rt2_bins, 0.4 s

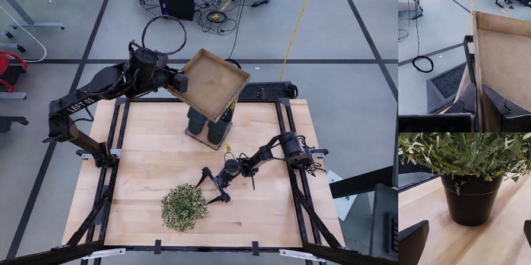R -156 -4 52, -58 78 -23, 80 59 1, 79. L 210 76 419, 65 -63 -43, -61 -77 21, 3. Camera -251 4 931, 41 1 -91, 1 -100 -1

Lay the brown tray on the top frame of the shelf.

0 128 128 128 128 128 128 1 128 128 128 127 128 128 185
